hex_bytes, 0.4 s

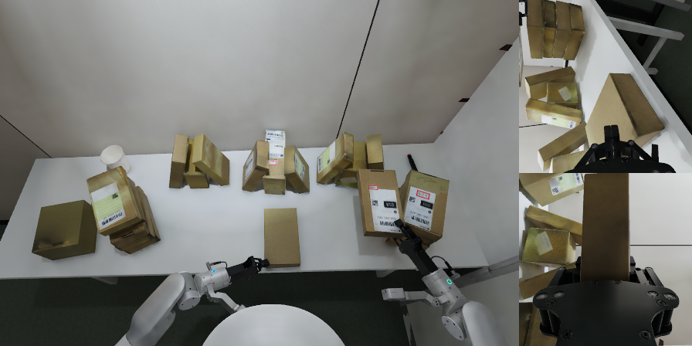R 350 806 277, -44 -2 90, 0 -100 -2, 43. L -23 942 216, 86 37 35, -24 90 -37, 0. Camera 1030, -4 87 50, 100 4 0

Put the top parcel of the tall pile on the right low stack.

6038C974C87A6A37F6FFF800800800800800800FFF
